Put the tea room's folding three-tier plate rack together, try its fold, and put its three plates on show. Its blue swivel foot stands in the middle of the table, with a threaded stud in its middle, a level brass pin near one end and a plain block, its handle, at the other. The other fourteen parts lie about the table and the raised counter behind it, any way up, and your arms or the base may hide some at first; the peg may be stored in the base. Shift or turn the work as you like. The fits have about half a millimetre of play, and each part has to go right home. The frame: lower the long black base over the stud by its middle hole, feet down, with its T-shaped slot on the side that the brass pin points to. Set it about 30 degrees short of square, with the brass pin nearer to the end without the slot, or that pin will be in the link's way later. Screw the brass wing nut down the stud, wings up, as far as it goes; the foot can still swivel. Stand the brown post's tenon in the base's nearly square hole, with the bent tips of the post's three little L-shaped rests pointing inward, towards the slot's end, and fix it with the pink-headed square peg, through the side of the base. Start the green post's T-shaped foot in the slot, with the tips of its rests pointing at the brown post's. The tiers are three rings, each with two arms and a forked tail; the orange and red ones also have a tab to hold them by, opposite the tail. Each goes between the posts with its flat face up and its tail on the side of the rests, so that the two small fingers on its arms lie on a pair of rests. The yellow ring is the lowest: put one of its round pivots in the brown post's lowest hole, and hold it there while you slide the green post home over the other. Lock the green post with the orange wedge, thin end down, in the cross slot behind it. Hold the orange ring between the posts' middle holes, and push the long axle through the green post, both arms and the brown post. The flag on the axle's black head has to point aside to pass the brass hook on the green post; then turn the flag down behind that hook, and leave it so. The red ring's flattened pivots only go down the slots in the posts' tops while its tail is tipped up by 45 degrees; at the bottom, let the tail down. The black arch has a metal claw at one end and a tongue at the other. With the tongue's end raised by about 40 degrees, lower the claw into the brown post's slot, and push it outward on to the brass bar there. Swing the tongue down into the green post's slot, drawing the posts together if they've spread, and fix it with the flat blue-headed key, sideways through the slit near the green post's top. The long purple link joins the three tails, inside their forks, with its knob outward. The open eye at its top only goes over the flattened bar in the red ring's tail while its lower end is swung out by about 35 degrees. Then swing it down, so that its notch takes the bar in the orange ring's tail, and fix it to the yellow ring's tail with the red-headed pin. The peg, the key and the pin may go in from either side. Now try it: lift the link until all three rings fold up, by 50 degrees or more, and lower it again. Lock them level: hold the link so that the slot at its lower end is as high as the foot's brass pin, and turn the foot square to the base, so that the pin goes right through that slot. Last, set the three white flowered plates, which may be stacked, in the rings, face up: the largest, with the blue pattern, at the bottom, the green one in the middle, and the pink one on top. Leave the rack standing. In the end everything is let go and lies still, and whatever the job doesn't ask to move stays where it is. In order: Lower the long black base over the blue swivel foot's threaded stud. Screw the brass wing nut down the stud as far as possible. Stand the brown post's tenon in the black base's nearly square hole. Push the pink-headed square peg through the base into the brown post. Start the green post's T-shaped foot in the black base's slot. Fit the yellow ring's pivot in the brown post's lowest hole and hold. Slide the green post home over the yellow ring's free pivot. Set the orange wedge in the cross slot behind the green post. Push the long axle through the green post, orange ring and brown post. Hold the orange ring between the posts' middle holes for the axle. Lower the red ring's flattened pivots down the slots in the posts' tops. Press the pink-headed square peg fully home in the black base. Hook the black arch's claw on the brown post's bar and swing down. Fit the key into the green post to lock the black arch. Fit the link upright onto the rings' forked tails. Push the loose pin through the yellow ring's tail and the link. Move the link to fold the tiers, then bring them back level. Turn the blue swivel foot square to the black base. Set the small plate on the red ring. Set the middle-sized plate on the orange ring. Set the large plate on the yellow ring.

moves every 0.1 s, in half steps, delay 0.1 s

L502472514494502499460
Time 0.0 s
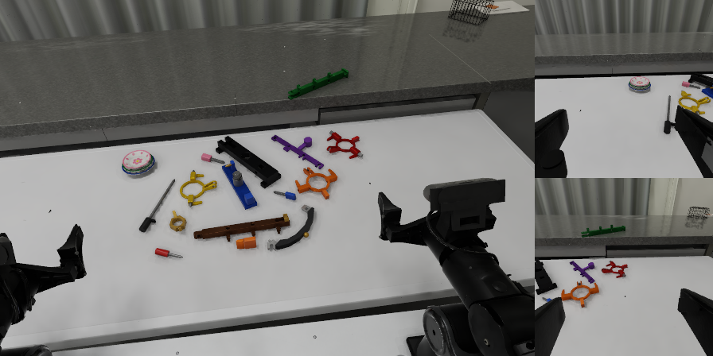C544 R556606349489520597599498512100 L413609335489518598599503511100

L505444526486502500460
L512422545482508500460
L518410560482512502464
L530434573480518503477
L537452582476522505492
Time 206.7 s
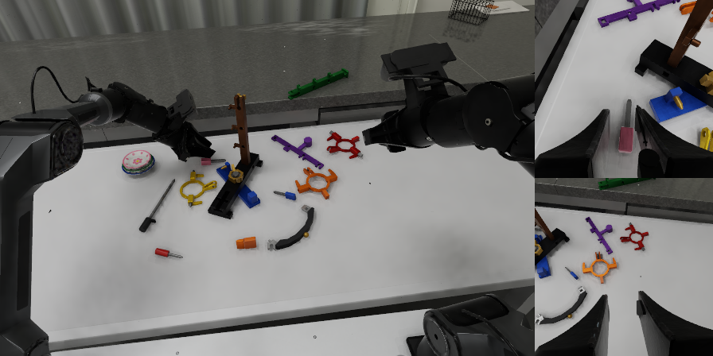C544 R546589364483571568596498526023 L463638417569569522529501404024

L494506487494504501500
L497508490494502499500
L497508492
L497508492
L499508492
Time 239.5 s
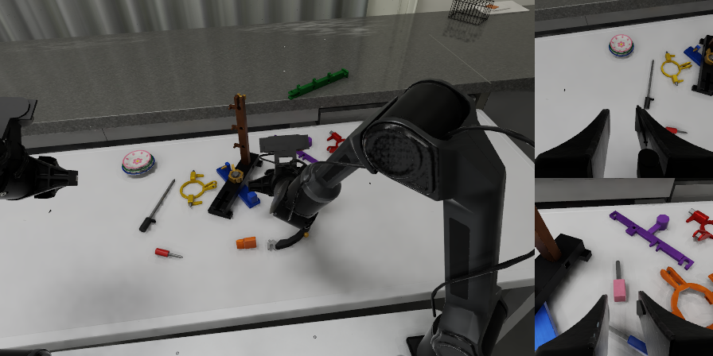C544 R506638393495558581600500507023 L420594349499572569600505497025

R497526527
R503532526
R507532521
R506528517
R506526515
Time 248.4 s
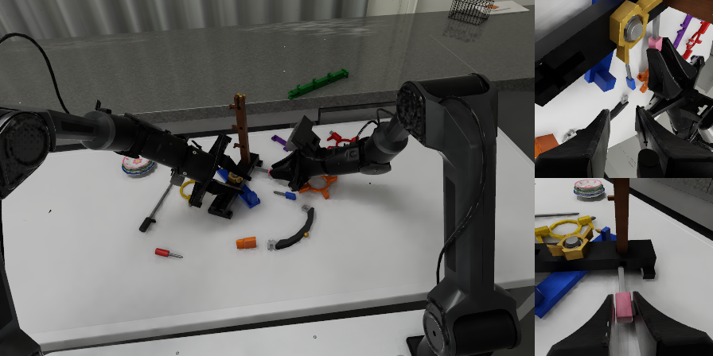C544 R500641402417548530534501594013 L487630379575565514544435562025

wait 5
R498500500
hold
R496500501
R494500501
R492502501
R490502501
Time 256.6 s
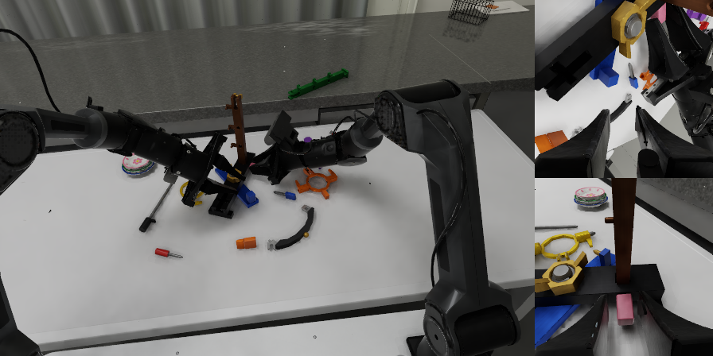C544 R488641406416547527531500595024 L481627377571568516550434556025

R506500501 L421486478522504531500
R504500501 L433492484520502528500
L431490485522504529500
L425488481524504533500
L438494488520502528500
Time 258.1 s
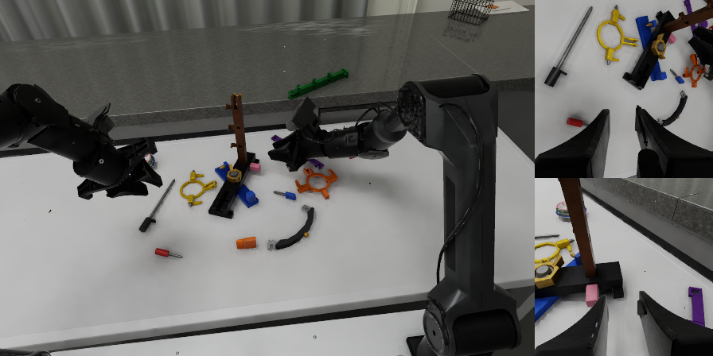C544 R500634413417542537541499591024 L448611361538584538585452520025

R536444572515524520500 L441490500522506533500
R540446572515524520500 L439488500524504533500
R543448571515524520500 L440486502524504531500
R545448569514524518500 L440486504524506533500
R547446568514524518500 L442484503524506533500
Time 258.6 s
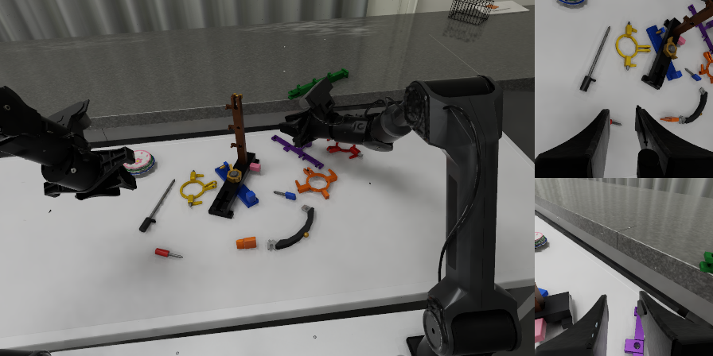C544 R509624428422528556558497582024 L438606355526584547594466509025

R551442566516524518500 L440482506525506535500
R553442564516524518500 L442480507525506535500
R557442563518524518500 L440478508525506535500
R558444559518524518500 L443478509525504535500
R555446551518522518500 L447480513524504533500
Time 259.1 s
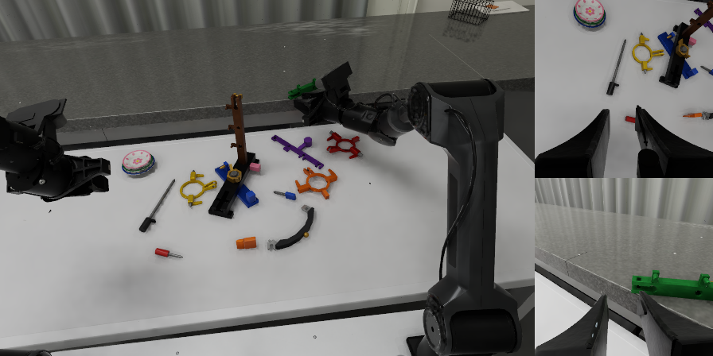C544 R518618440430518570570498571024 L431601351515582555598480502025

R541452537514516514500 L454486518520502528500
R536458530514512512500 L458486522519502526500
R531464524515510510500 L463486523517504526500
R531468522515510508500 L463486525517504526500
R529468518515508508500 L465488527517502524500
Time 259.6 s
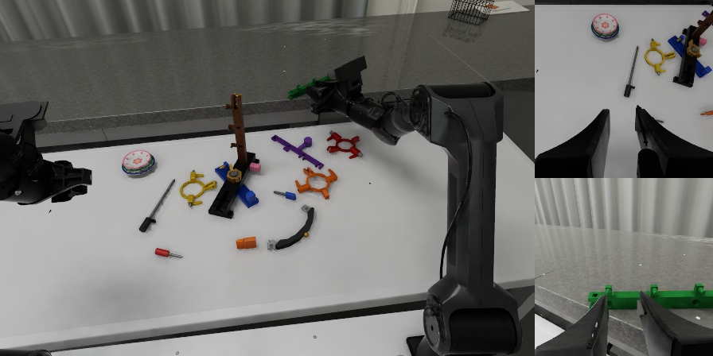C544 R526615447438509578578500562024 L426597347507579561600492499025

R524466515513506506500 L468490530515502520500
R520466514513506506500 L470490532515502520500
R518464512513504506500 L472490532514502518500
R518466512513504506500 L472488532514502518500
R518464512515504504500 L472488532515502520500
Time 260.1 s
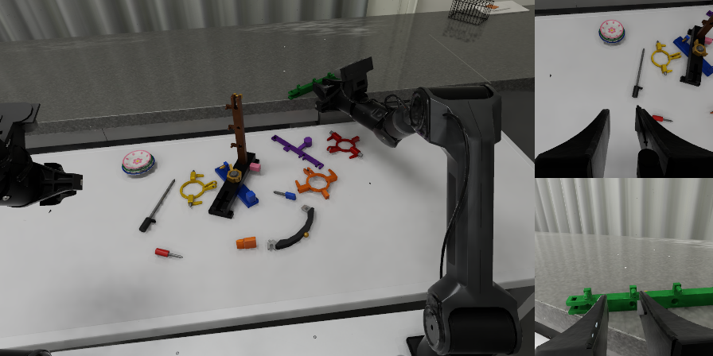C544 R530615451443506582582502557024 L423595345504577564600497497025

R513464508513502504500 L474492536512502519500
R508466503512502502500 L477494537512500517500
R504466499512500502500 L481496539512500513500
R504466499512498500500 L483496539512502513500
R502468498510498501500 L483496541512502513500
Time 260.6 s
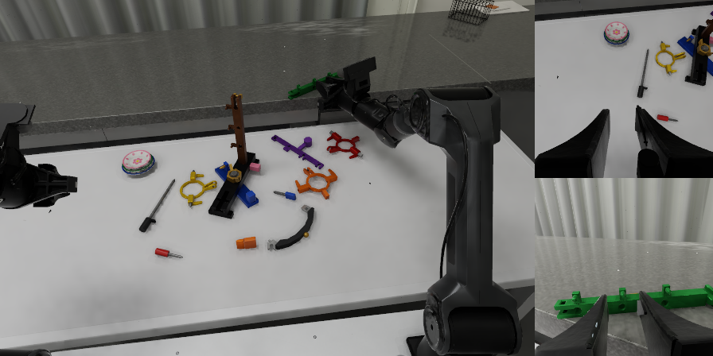C544 R532615452445504583583501555024 L422595344502576565600500497025

R502468498510498501500 L483496541512502513500
R500472498508498501500 L487490538513500510500
R500476500506498501500 L490490534513500506500
R500482500 L495490527510500503500
R500486500 L500492518508502501500
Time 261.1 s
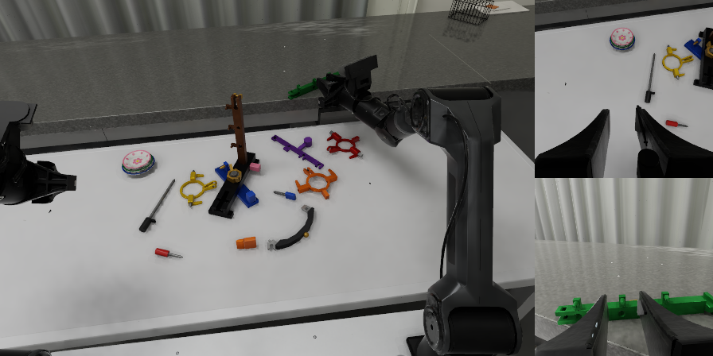C544 R532612452444501583583500556024 L420594348498574568600505497025

R500492498 L501492510
R500494498 L501496504
hold
hold
hold
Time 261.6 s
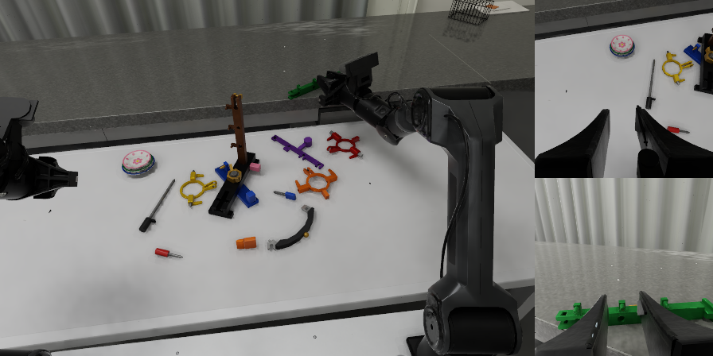C544 R532611452444500583583499556024 L420593349498572569600506496025

hold
R489508511500500500495
R482512520500500500495
R477518525
R479530525
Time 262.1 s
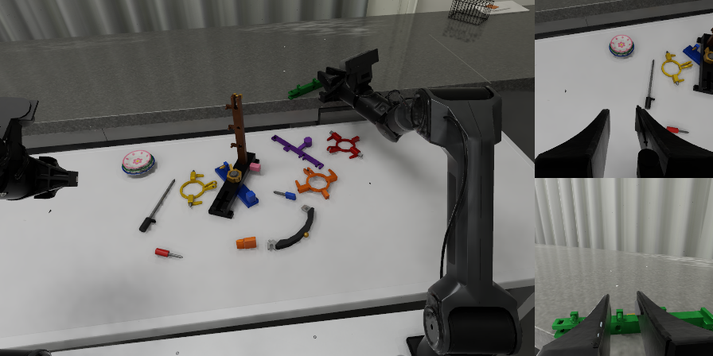C544 R532609454444498583583498556020 L420594349499572569600506496025

R479536523494502501500
R482532520494502503500
R486528520494502503500
R486526520494502501500
R486526518494502501500
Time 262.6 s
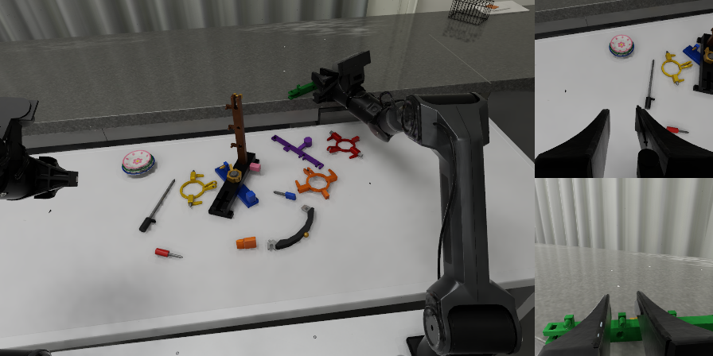C544 R529611457443497582582497557020 L420594349499572569600506496025

R488526516494502503500
R489522511494502503500
R493520507492502503500
R495518505494502501500
R495516505494502501500
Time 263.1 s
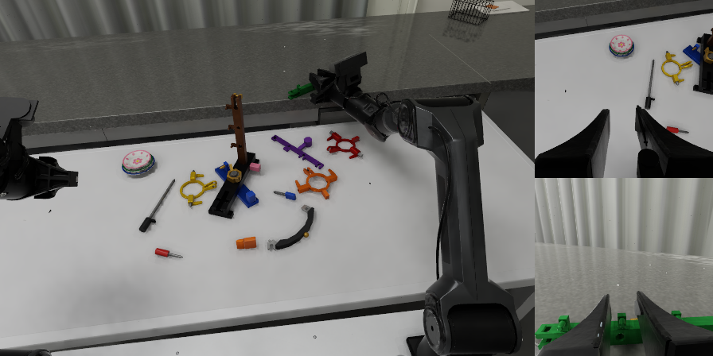C544 R528613459443497582582498557020 L420594349499572569600506496025

R495514505494502501500
R496512502
R498508502
R500504500
R500502500
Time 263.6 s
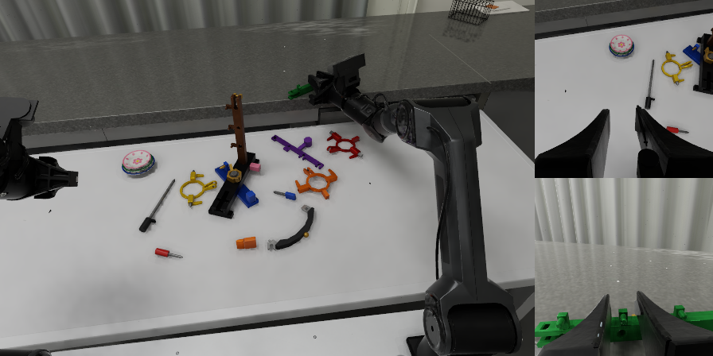C544 R527615460444499583583499556020 L420594349499572569600506496025

hold
hold
R498500500500500500481
R500500500500500500481
R500500500500500500494
R500500500500500500494
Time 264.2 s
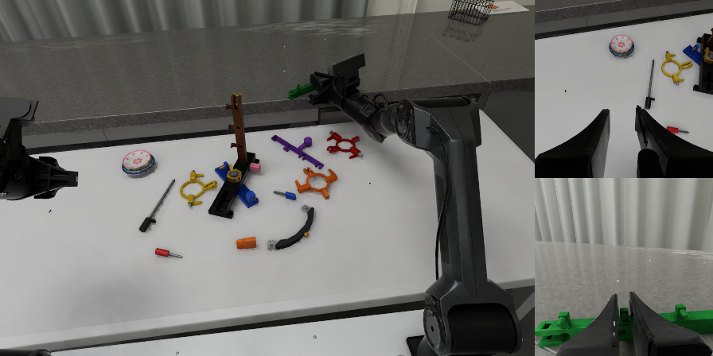C544 R527615460444499583583499556007 L420594349499572569600506496025

R500500500500500500494
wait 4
R500478500 L500500500500500500507
R498456500 L500500500500498500507
R496430499500502502494
R494404499500504502494
R492402497504504501494
R485394492506508501494
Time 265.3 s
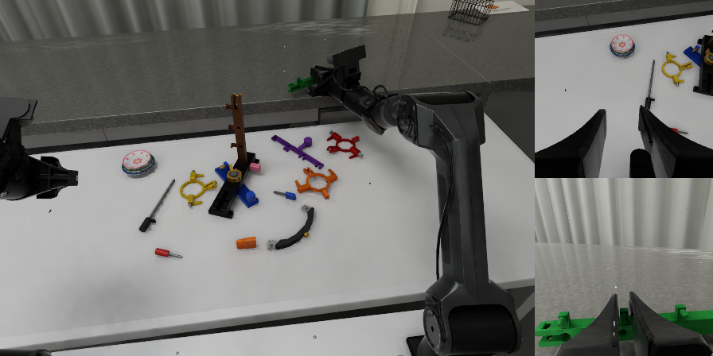C544 R527608461447503585585503553007 L420594349498572569600505497031

R479390491504512503494
R476386489503516506494
R485414490503512506494
R484420482501512506494
R481418474497514506494
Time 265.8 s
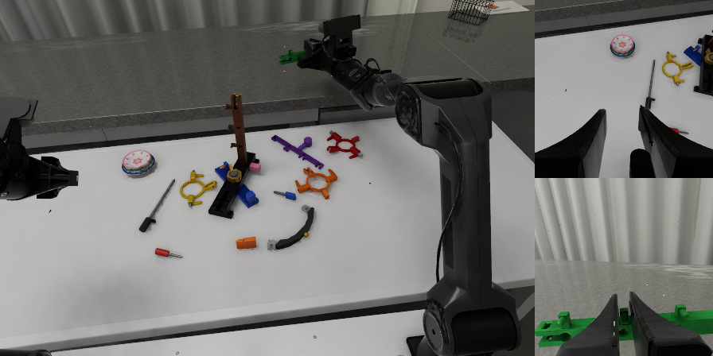C544 R522592460454502589589506545007 L420594349498572569600505497031

R478408469493516509494
R481420474499510506494
R475422465497506506494 L516492502504512498500
R472426455495504507494 L533486502508520497500
R469422450491506509494 L544480500510528497500
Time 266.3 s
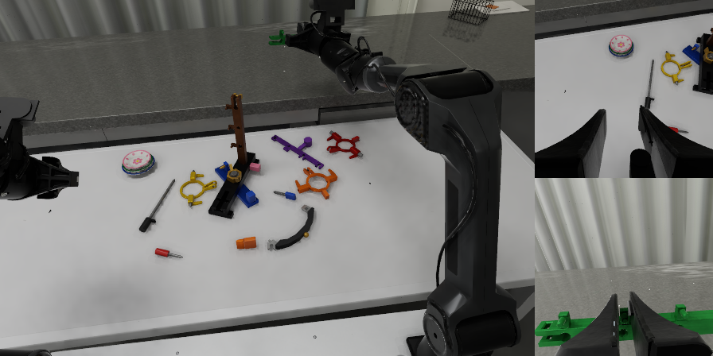C544 R518581455463508593592517535007 L422593349502572569600506492031

R462420438489502509494 L547476502512528496500
R457424431487500510494 L550472500516530496500
R459432431487498510494 L550466500518530496500
R458444429487494508494 L550464500518530496500
R458452427487492506494 L550466498518530496500
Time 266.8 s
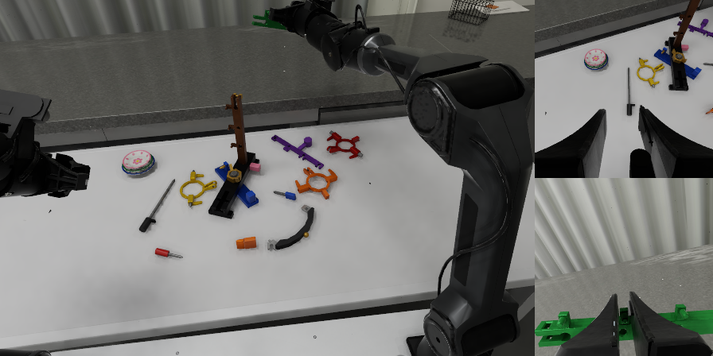C544 R511569444464516592590531530007 L429590349515567572597506475031

R460458427487490506494 L550464498518530496500
R460462425487488506494 L548460498520530495500
R460466425487488506494 L550458498520530495500
R460470427487486506494 L548456496520530495500
R460472427488484504494 L548454496520528495500
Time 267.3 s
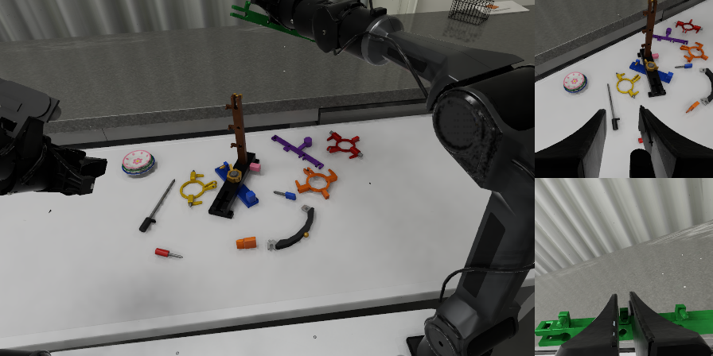C544 R502562428457525586585543530007 L438586349530561574589510456031

R460476427490482501494 L550454494520528495500
R462480426490482501494 L549454492518528496500
R464484426490482499494 L549454490520530495500
R466488426490482499494 L551454487519532493500
R466490428490482499494 L553456485517532494500
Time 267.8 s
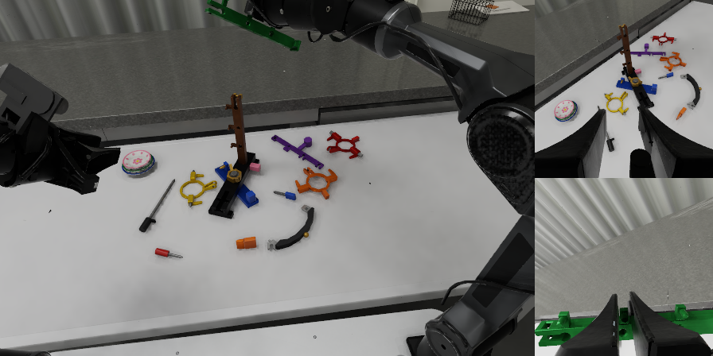C544 R492555409443532575576555534007 L446579348544552573578518440031

R468492427490480499494 L552454483516532496500
R470494427490480497494 L550456483516532496500
R470496427490478497494 L552458481516534496500
R470498427492478497494 L554458481515534494500
R473500429492478497494 L554458479515534494500
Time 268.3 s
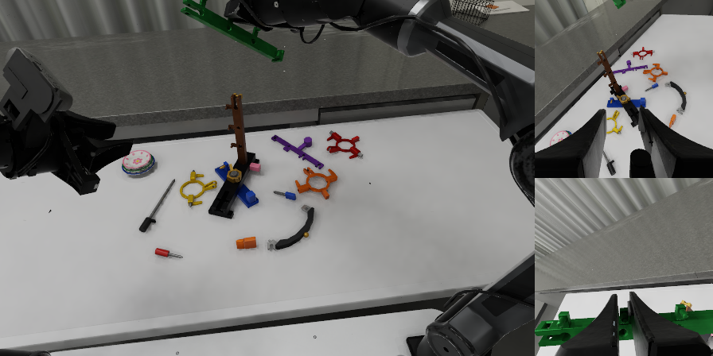C544 R486551393432536564569561539007 L452574346555546570566527430031

R473504429492478497494 L552460479513534494500
R475506429490478497494 L554462479511536494500
R475508429490476497494 L554464479511538494500
R477508428490476497494 L554462479511538493500
R482514458495484495494 L544468482507528491500
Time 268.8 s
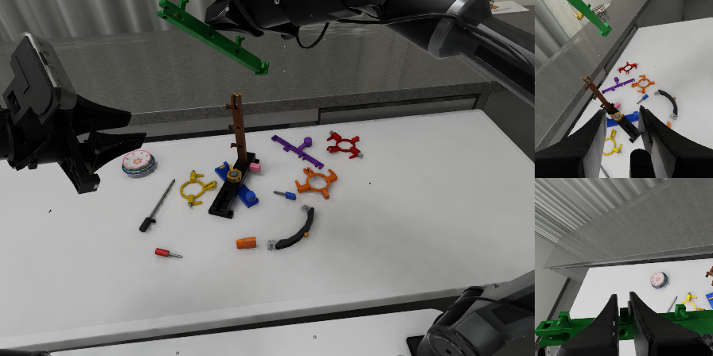C544 R482546374421537549559567545007 L459569344567542562549537421031

R482514458495484495494 L544466480509526489500
R481514450493482495494 L546464480511530489500
R480514436492476497494 L553460475513536488500
R482518458493482495494 L545464476507530489500
R482518458493482495494 L547462476508530487500
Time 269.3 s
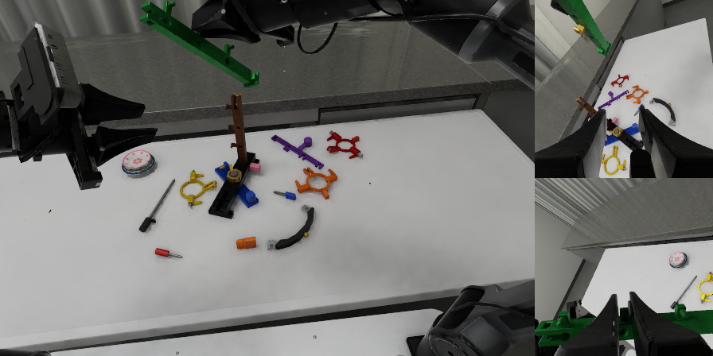C544 R480543360414536536550571550007 L464566343574538555537545419031

R483518450491480495494 L551460473510532487500
R482516442491476495494 L555458473512536484500
R482520458491482495494 L549462473508530485500
R484522468493484495494 L549466473506528485500
R484524474493486495494 L549468473504526483500
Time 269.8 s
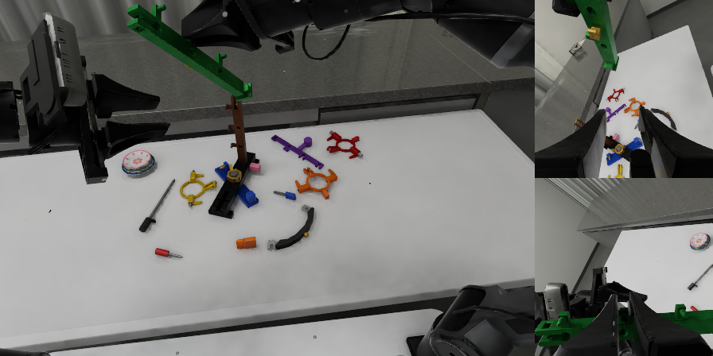C544 R480539345409535522542574554007 L469563342581535546524552418031

R483526476493486493494 L547468476502524484500
R484526482493488493494 L542468480502522484500
R482528488493488493494 L538466481502518484500
R481528494495490493494 L534466481502516484500
R479530497495492493494 L532466482500514484500
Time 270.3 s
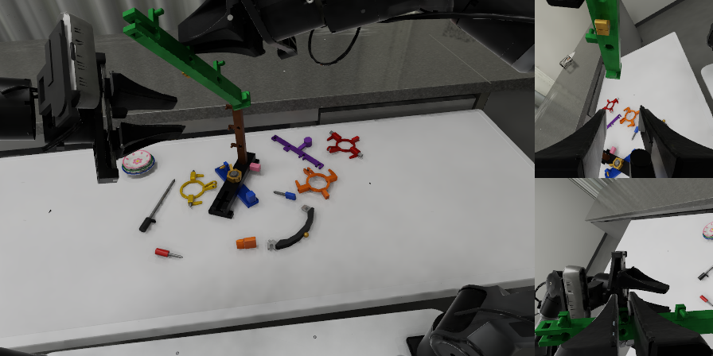C544 R481538339407534516537575555007 L474563341585534540517554417031

R480530499495492493494 L530468482500514482500
R480530501493492493494 L530468482500514482500
R480530501493492493494 L530468482500516484500
R479532507493494491494 L526470483498514484500
R477534511495496491494 L522470481498512484500
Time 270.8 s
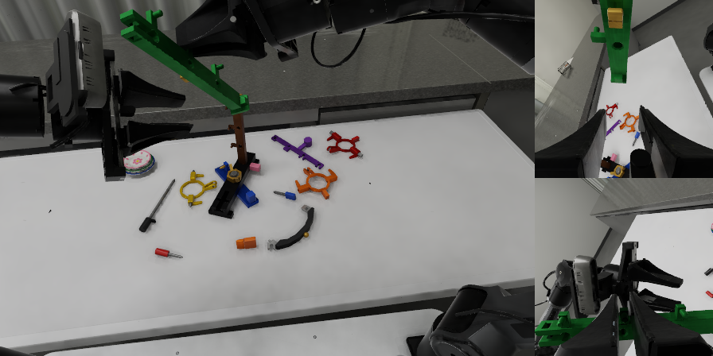C544 R481537335407534511534575557007 L476562341587533537514555418031

R478534515495498491494 L520470479498510484500
R478532517495498493494 L520470479498510484500
R479532521495500493494 L520468479498510484500
R479534521495500493494 L516472480498510484500
R478530519495500493494 L514478482498508488500
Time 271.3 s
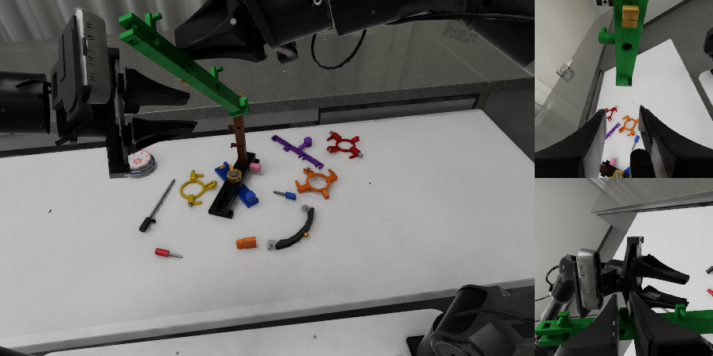C544 R481538334407534510534575557007 L478561341588531536515554417031

R482524516495500495494 L508488487497506492500
R489514511 L503494494
R497504506 L501496496
hold
hold
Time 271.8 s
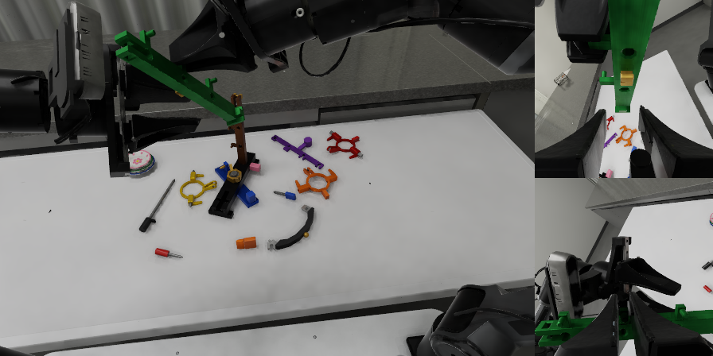C544 R478542336408538509536575555007 L479559339591528532514552416031

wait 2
L513504504
L521508509
L526510515
L523510519502496500500
L516510518
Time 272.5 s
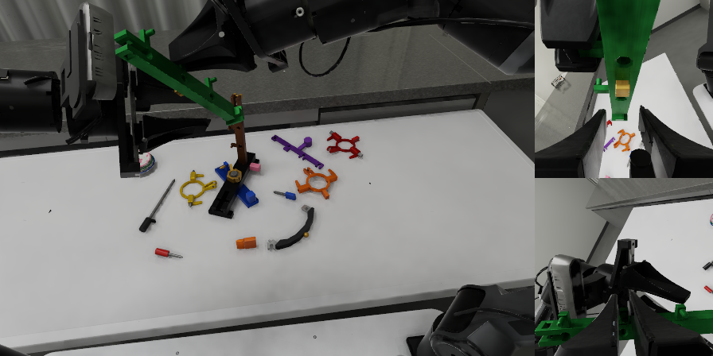C544 R478541336408537509536575555007 L483560339591527531513552415031

L514510516
L514510514
L514512514
L514510514
L509508511
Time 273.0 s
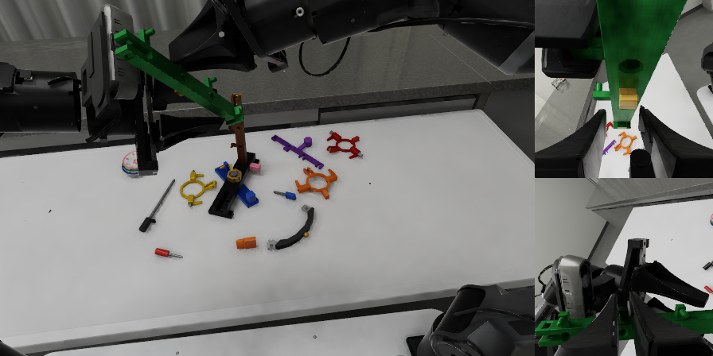C544 R478541336408537509536575555007 L486561341591527531514552416031

L505506507
L501504506
L499504506
L499504506
L499504504
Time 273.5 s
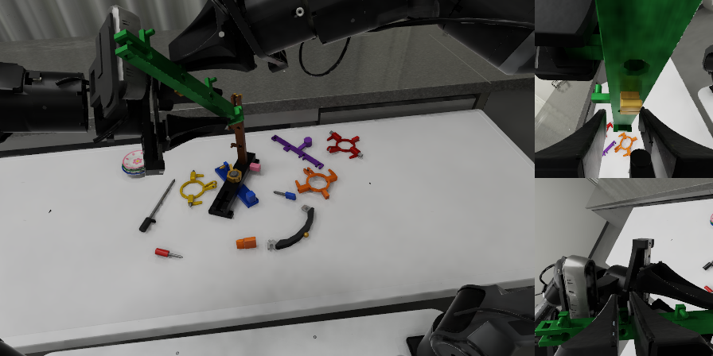C544 R478541336408537509536575555007 L487561342591527531514552416031

L499504504
L498504502
L498504500
L500504500
L500504500
hold
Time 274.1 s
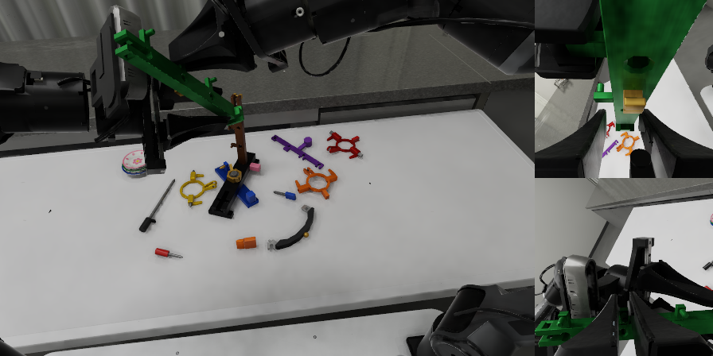C544 R478541336408537509536575555007 L487561342591527533515553416031

hold
hold
L500500500500498500469
L500500500500498500469
L498500500500498498483
L498500500500500498483
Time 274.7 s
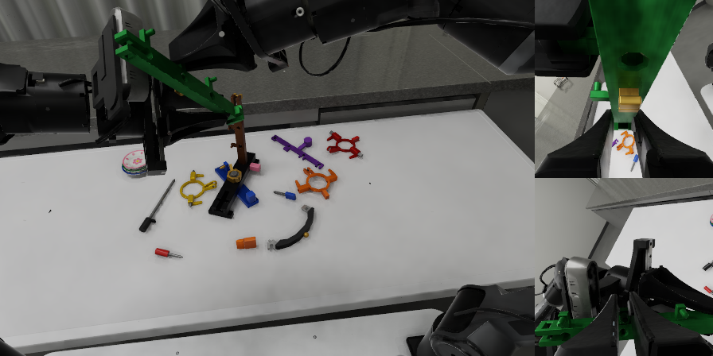C544 R478541336408537509536575555007 L487562342591527533514553416018

L498500500500500500483
hold
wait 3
R500500500500500500514
R500500500500500500512
R500500500500500500508
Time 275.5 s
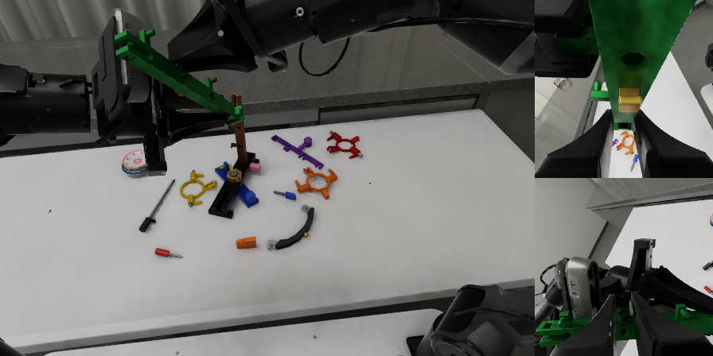C544 R478541336408537509536575555014 L487562342590527533514553416018

L502494498
L502494498
L502494498
L502494498
L502494498
R514498500 L500494500
R529492502 L500496500
R549494502499502496500 L500522512490486497490
R562496496497502494500 L499550526481474494490
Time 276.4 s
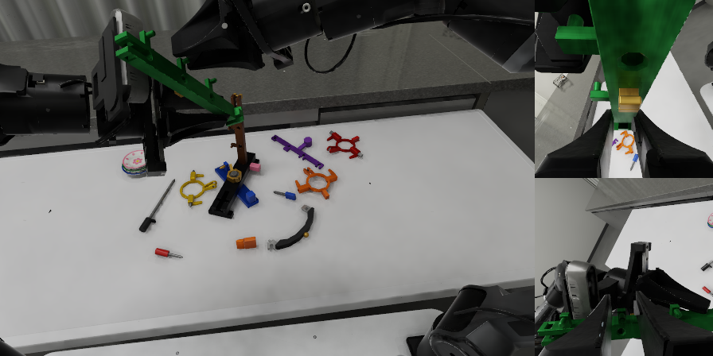C544 R482540338408537511537576554018 L487562342590527533515552416018

R555524505493504489500 L494566535475466495490
R542554515488508485500 L490568536477466497490
R531574522484510484500 L490560532479470497490
R528590527480510482500 L487562528482472498490
R528594527479512480500 L485566526480472501490
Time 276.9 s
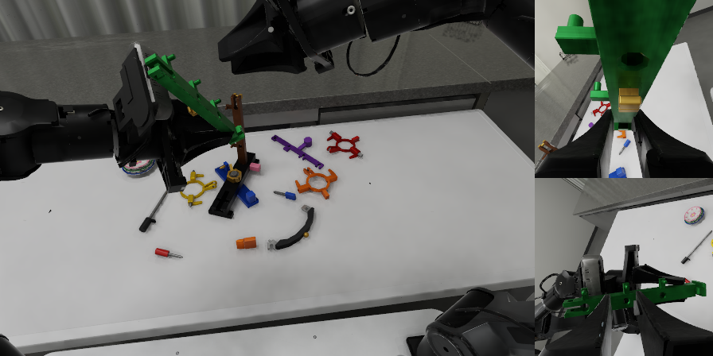C544 R491546341411543515545576547018 L486573347584531545532540414018

R529596524479512480500 L485568524480472503490
R522570513484506484500 L488550518486480502490
R522572511482508486500 L486550516488480504490
R526580511480508484500 L484556516489478506490
R530596514478510483500 L480568517485474506490
